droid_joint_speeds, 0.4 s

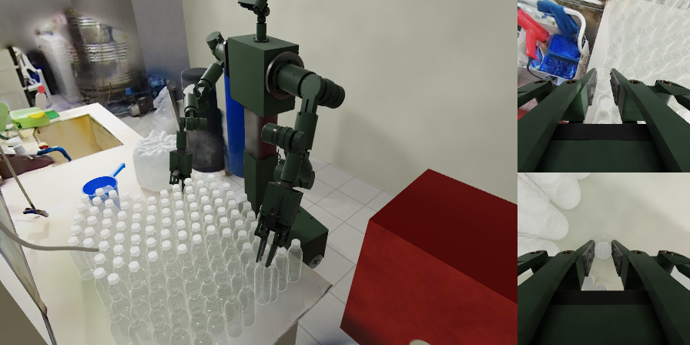R joints 152 -117 4 39 52 -65 -147, 536 48 34, 24 18 -95, 59 -81 -1, 27. L joints -116 -73 68 -114 -7 115 -2, 517 710 245, 46 20 -87, 40 -92 0, 21. Torso joints 246. Base. Camera 857 1192 945, -46 -69 -56, -83 55 0

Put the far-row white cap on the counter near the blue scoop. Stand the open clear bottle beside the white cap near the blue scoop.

[0.12, -0.27, -0.04, -0.79, 0.18, 0.26, -0.01, 0.75, 0.00, 0.00, 0.00, 0.00, 0.00, 0.00, 0.00, 0.82, 0.000, 0.000, -0.001, -0.001]
